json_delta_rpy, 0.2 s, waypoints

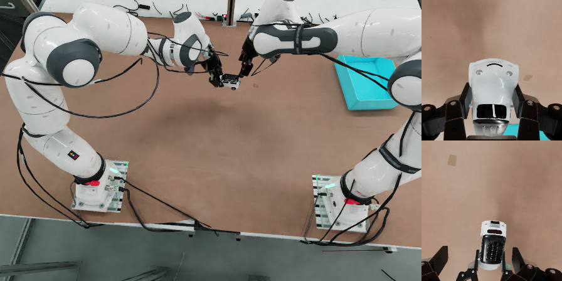R 444 -52 239, -1 26 -97, -100 1 1, 88. L 429 24 171, -2 -42 -91, 100 -3 -1, 51. Camera -281 26 1085, 41 3 -91, 7 -100 0

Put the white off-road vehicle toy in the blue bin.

{"right": {"position": {"x": -0.2, "y": 0.4, "z": 0.8}, "rotation": {"roll": -0.1, "pitch": -0.2, "yaw": -0.2}}, "left": {"position": {"x": 10.5, "y": -4.3, "z": -6.5}, "rotation": {"roll": -0.1, "pitch": -0.3, "yaw": 1.2}, "grip": 0.12}}
